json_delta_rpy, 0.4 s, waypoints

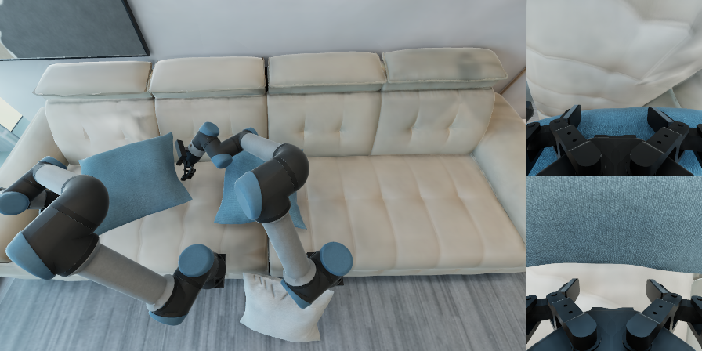R 418 402 586, -24 63 -74, 92 38 3, 85. L 262 763 601, 29 -62 -73, 91 41 2, 85. Camera -186 -12 1516, 53 2 -85, -1 -100 -3

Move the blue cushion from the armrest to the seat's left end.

{"right": {"position": {"x": -9.1, "y": 140.1, "z": -70.0}, "rotation": {"roll": 0.4, "pitch": -0.3, "yaw": 2.8}, "grip": 1.00}, "left": {"position": {"x": -39.3, "y": 110.3, "z": -80.0}, "rotation": {"roll": 0.0, "pitch": 0.0, "yaw": 2.3}}}
